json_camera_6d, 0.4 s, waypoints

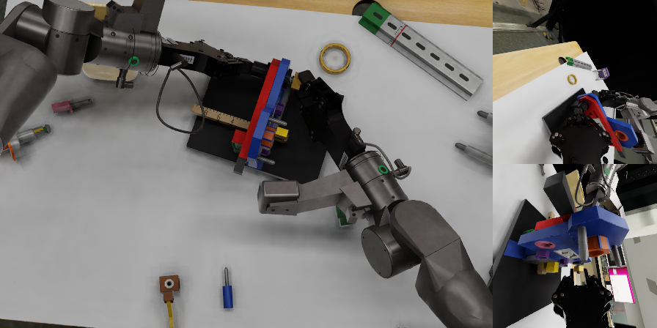R 80 -107 1053, -44 -78 44, 13 -54 -83, 23. L -1 -135 1058, 86 9 49, 42 42 -81, 0. Camera 1087, 0 -20 -98
{"right": {"position": [0.080, -0.107, 1.053], "rotation": [-0.889, 0.308, -0.338, 0.128, -0.542, -0.830], "gripper": 0.023}, "left": {"position": [-0.001, -0.135, 1.058], "rotation": [0.276, -0.906, -0.322, 0.420, 0.415, -0.807], "gripper": 0.000}}

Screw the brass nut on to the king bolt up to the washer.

{"right": {"position": [0.079, -0.108, 1.050], "rotation": [-0.853, 0.179, -0.490, 0.209, -0.744, -0.635], "gripper": 0.017}, "left": {"position": [-0.001, -0.135, 1.058], "rotation": [0.276, -0.906, -0.322, 0.420, 0.415, -0.807], "gripper": 0.000}}
